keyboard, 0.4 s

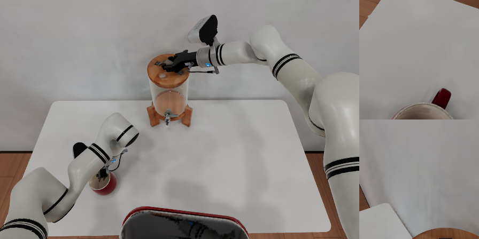R -30 476 519, -75 53 41, 48 0 88, 38. L -299 740 227, -48 88 -5, -33 -13 93, 31. Camera 817, 1 85 52, 100 -1 0

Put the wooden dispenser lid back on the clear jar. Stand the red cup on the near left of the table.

R> d8 r6 s5 L> d6 r12 z2
